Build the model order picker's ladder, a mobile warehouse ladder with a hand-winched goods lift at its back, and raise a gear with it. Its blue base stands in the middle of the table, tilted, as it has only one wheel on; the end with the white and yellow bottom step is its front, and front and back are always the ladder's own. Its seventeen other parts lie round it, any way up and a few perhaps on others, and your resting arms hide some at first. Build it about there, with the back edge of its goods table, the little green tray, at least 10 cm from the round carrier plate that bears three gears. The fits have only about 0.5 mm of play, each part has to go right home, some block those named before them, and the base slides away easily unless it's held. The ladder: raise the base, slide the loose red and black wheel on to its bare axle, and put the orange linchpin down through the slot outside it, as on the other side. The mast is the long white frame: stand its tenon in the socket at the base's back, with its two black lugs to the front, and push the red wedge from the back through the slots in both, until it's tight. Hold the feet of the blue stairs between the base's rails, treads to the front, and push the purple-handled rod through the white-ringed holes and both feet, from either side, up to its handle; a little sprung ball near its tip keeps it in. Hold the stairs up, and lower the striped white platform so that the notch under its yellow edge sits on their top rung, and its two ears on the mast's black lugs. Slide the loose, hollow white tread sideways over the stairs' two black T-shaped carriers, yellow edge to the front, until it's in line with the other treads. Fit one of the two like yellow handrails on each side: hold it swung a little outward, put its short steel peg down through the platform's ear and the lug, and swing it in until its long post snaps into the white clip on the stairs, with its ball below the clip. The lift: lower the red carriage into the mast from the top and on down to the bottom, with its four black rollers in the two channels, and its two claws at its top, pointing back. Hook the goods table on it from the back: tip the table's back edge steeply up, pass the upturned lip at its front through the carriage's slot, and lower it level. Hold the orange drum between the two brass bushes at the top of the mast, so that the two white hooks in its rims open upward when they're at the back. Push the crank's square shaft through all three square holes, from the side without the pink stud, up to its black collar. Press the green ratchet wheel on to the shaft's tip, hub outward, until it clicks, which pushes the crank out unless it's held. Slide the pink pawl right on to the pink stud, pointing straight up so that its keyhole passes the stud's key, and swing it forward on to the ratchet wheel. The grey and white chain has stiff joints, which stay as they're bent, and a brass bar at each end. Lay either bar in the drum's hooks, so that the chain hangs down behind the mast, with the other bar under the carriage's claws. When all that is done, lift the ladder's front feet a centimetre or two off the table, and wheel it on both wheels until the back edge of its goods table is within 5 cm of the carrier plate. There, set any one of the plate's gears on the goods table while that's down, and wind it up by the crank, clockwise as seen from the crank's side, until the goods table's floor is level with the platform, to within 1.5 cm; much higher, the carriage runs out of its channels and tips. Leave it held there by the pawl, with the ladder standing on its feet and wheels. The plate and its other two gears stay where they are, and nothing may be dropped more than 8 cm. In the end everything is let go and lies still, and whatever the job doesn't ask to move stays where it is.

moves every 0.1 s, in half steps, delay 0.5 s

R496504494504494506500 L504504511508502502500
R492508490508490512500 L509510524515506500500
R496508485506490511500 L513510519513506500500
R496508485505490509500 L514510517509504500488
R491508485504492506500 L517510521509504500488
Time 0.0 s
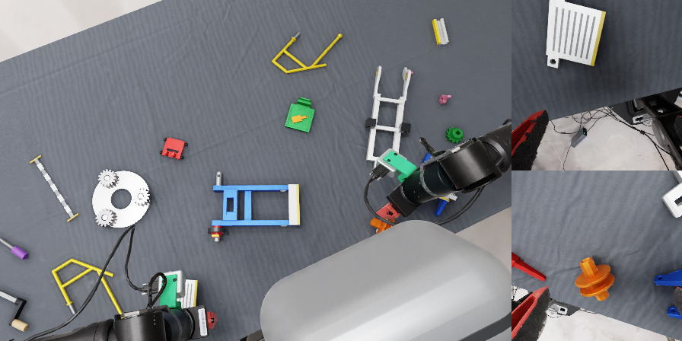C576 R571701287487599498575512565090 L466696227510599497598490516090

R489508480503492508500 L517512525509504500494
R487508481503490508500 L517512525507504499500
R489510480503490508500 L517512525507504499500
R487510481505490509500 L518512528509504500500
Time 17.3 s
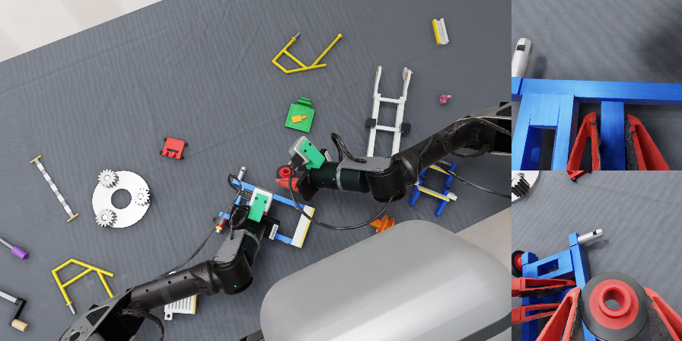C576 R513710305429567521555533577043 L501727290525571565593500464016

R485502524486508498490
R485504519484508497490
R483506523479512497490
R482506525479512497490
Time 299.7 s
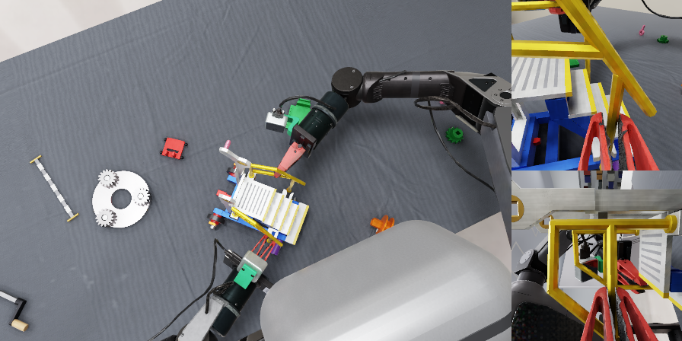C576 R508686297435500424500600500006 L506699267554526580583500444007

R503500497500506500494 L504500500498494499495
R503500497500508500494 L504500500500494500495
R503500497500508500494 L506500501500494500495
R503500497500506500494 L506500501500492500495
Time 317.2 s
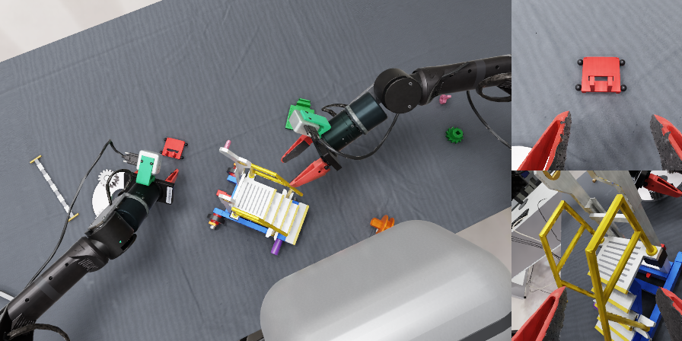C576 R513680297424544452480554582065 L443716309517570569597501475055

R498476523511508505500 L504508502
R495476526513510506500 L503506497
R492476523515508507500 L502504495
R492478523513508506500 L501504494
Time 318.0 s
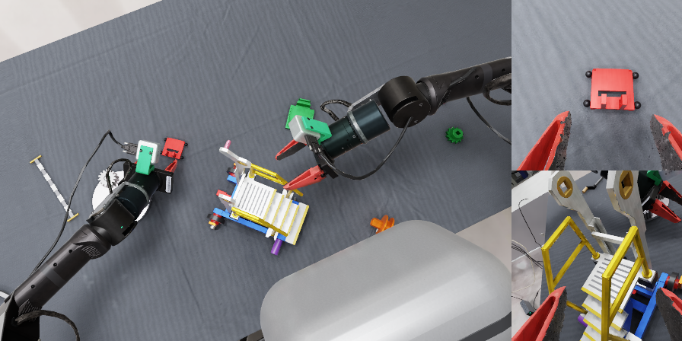C576 R510675297418545465481536591065 L443719314517570569597500476055

R494488522504506502500
R497488521504506502500
R496490522504506502500
R498490523504506502500
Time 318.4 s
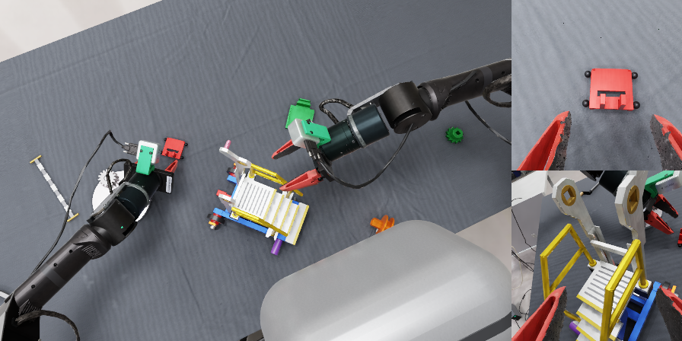C576 R508674296416545468481530593065 L443719314517570569597500476055

R498490523502506501500
R498490523502506501500
R498490523503506499500
R498492523503506499500
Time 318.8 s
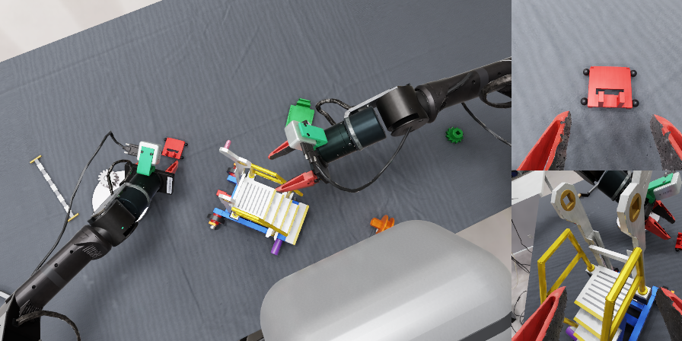C576 R506674295416544470481527594065 L443719314517570569597500476055

R500492524502506501500
R500492524502506501500
R500492524502508501500
R498492523502506501500
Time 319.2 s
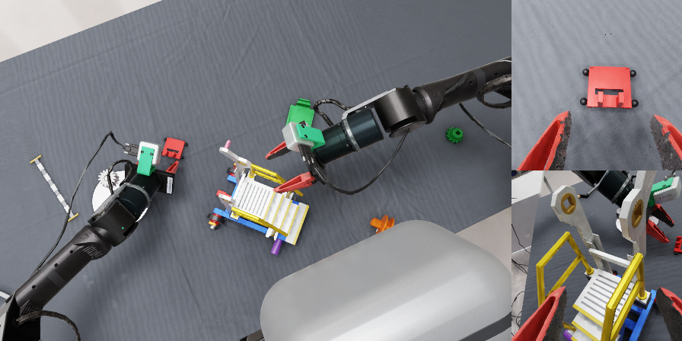C576 R505674295415544470481526595065 L443719314517570569597500476055

R499492522
R500494524503506499500
R502494525503508499500
R502494525502506501500
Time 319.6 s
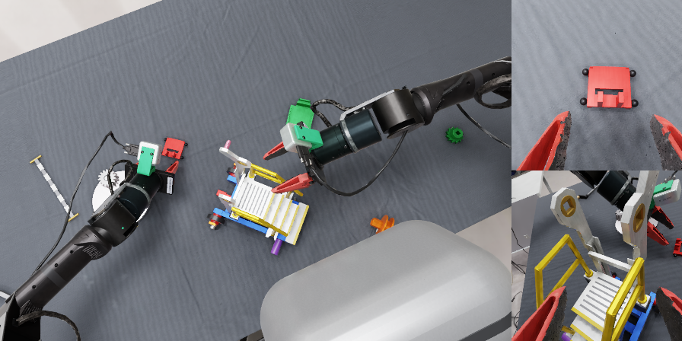C576 R504673295415544472481525595065 L443719314517570569597500476055

R503492523
R504494526499506497500
R505492527501506498500
R505492527500506500500
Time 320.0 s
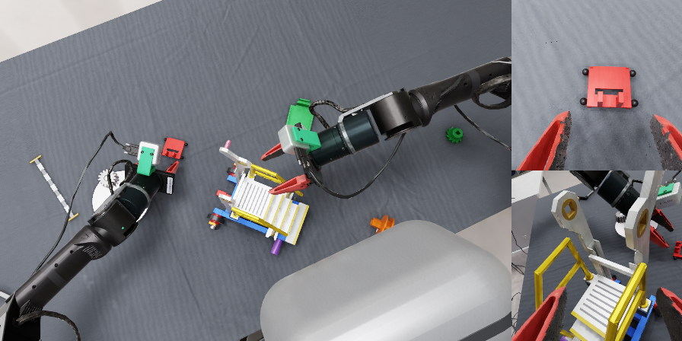C576 R503673295414544472481524595065 L443719314517570569597500476055

R503494523
R503496517
R501496507
R500498504
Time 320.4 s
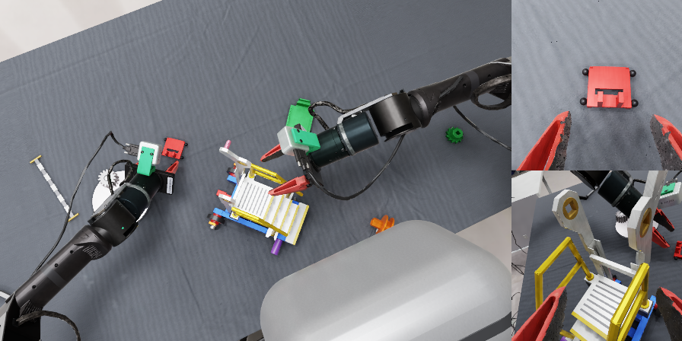C576 R503674294415544471480524595065 L443719314517570569597500476055

hold
hold
hold
hold
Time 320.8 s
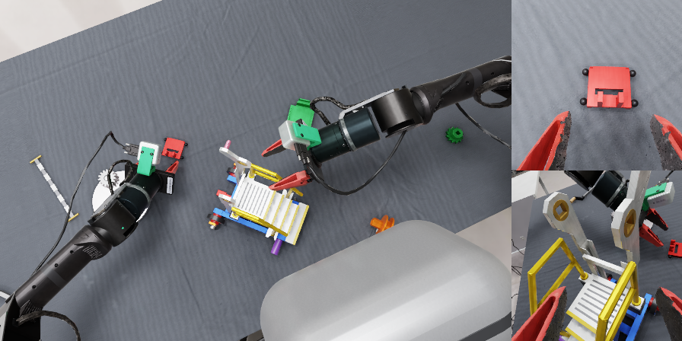C576 R503673297414544473483524596065 L443719314517570569597500476055

L501506507
L503512512
L500516513
L507514514
L506512511
L504512511
L504512511
L503508508
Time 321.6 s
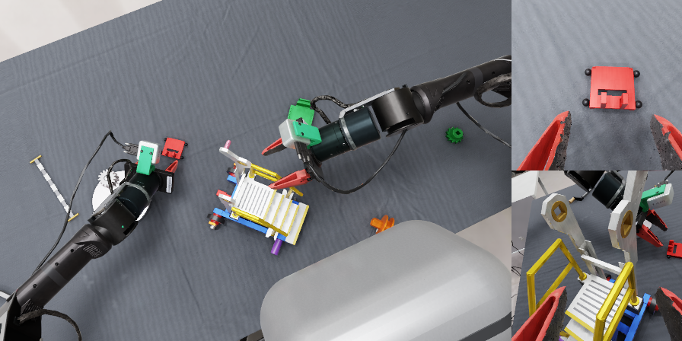C576 R503673297414544473483524596065 L443721315517570569597500476055

L503508508
L501508507
L501508507
L501506507
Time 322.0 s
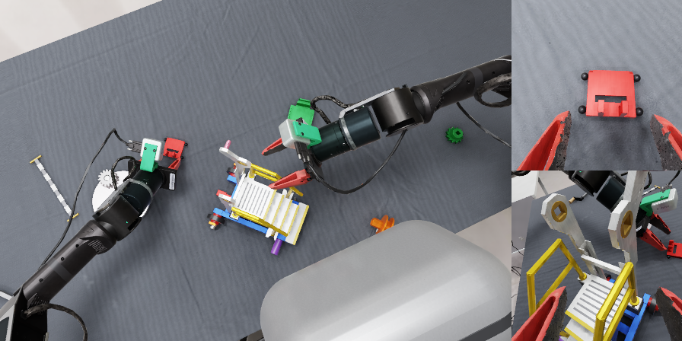C576 R503673297414544473483524596065 L444723317517570569597500476055

L499506506
L499506506
L499508506
L502506505
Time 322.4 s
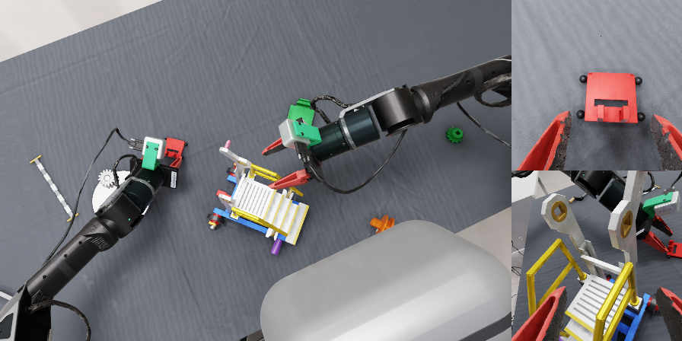C576 R503673297414544473483524596065 L444724318517570569597499476055

L503506503
L500506504
L500506504
L500506504
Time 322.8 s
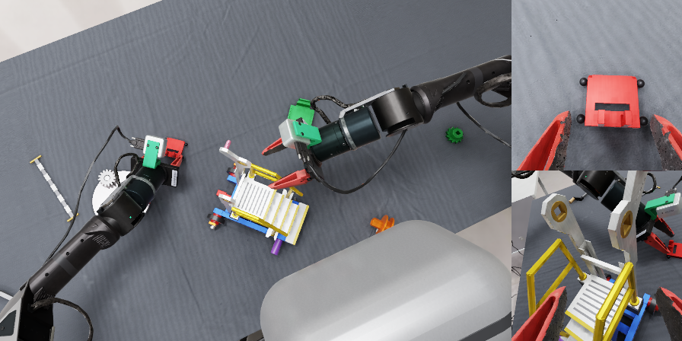C576 R503673297414544473483524596065 L444725319517570569597500476055

L500504504
L500504504
L500506504
L500506504
